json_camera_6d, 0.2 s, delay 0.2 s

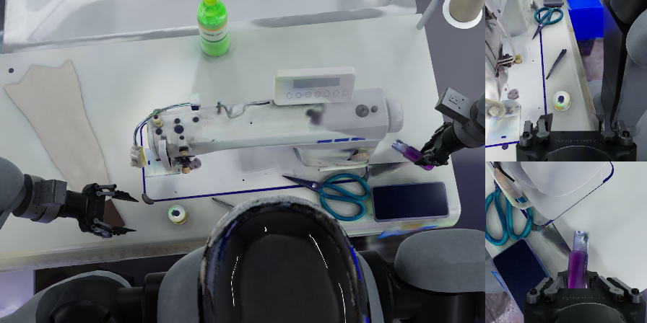R 385 -8 1242, -22 28 94, 48 -80 35, 25. L -221 109 1157, 66 21 72, -4 97 -25, 58. Camera 1259, 0 -25 -97
{"right": {"position": [0.385, -0.008, 1.242], "rotation": [-0.847, -0.529, -0.043, 0.483, -0.803, 0.350], "gripper": 0.025}, "left": {"position": [-0.221, 0.109, 1.157], "rotation": [0.747, -0.137, -0.650, -0.039, 0.968, -0.249], "gripper": 0.058}}

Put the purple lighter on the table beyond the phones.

{"right": {"position": [0.394, -0.027, 1.256], "rotation": [-0.839, -0.541, -0.061, 0.487, -0.795, 0.361], "gripper": 0.000}, "left": {"position": [-0.221, 0.109, 1.157], "rotation": [0.747, -0.136, -0.650, -0.040, 0.968, -0.249], "gripper": 0.058}}
